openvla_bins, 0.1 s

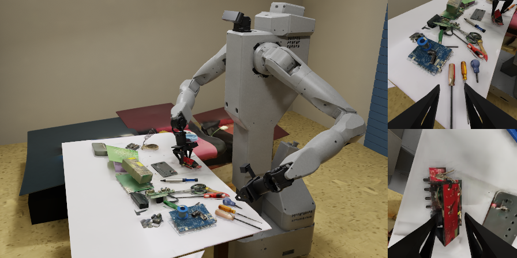R -48 171 2027, 17 97 17, -71 25 -66, 50. L 186 264 1491, -65 42 63, 57 -28 77, 44. Camera 888, 0 -94 -34

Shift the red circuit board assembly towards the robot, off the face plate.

127 126 127 128 128 129 150 128 128 128 128 128 128 130
